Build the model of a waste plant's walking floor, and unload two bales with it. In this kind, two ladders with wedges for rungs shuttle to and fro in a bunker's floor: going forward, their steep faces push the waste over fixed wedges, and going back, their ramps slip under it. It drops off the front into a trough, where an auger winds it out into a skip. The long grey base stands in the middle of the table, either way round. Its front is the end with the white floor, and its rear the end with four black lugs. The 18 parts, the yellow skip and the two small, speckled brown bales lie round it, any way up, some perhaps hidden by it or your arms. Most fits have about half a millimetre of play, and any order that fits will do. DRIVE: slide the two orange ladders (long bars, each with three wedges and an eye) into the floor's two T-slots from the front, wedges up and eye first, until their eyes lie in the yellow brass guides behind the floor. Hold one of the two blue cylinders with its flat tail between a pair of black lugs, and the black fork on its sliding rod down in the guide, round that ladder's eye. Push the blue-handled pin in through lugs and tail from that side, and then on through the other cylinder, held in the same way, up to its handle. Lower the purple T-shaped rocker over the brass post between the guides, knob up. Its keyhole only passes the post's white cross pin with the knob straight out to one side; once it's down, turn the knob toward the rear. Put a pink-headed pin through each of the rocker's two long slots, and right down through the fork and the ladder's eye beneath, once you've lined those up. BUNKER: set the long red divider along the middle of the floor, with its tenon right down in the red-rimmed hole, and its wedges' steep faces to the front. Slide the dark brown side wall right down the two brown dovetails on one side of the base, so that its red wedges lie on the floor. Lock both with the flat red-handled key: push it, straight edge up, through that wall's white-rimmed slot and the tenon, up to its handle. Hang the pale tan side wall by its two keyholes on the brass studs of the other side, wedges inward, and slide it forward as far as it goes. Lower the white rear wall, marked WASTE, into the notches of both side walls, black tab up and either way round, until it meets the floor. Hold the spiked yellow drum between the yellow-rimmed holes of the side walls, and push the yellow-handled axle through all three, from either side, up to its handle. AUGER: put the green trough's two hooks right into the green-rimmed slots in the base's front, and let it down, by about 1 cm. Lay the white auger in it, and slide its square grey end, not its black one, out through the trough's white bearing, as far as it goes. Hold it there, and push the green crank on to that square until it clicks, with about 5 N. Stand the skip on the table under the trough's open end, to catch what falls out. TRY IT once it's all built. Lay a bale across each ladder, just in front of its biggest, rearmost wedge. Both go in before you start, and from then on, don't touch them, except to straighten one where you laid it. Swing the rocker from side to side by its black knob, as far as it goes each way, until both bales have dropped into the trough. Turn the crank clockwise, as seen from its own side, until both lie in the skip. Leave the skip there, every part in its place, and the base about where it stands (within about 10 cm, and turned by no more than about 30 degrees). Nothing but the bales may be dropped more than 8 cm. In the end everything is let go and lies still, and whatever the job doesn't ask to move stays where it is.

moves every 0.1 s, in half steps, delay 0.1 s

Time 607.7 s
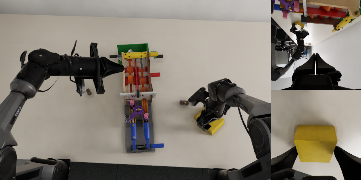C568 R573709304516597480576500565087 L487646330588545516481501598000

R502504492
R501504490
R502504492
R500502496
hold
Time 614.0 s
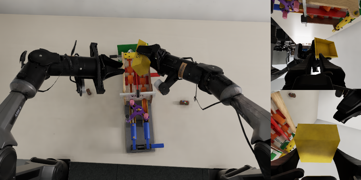C568 R503651346420530552465406499072 L487646330588545516481501598016

R490458495508496506490 L510504501
R490458497508498506490 L514506501
R492464496506498506490 L516508503
R494478496504498506490 L512506501
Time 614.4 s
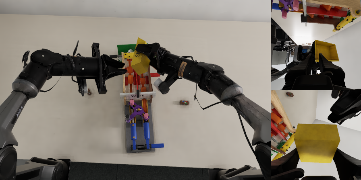C568 R502648346419527552465406495072 L488646330588545516481501598016

R498490498 L506504502
hold
hold
hold
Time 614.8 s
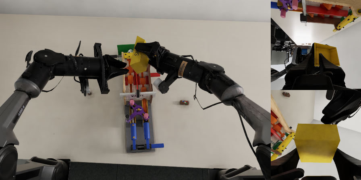C568 R501645346418525552468406494072 L490647331588544517481501598016

hold
L512508497500498500500
L524516497500494500500
L528520497
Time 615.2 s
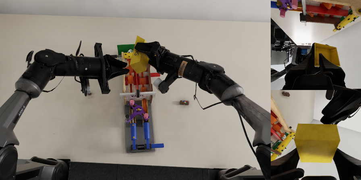C568 R501645346418525552468406493072 L491647331588544517480501598016

L526522499
L516514499
L514514499
L514514499
